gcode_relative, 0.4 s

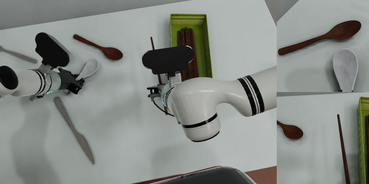R 386 -99 86, 50 -4 -87, -9 -100 -1, 6. L 497 123 15, 35 -37 -86, -83 -55 -10, 17. Camera 110 33 781, 37 -9 -92, -24 -97 0

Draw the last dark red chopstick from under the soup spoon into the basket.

T1 G91 G1 X18.8 Y-39.1 Z-0.2 A-0.2 B0.2 C-3.4 S0.0
T2 G91 G1 X0.0 Y0.0 Z0.0 A0.0 B0.0 C0.0 S13.9
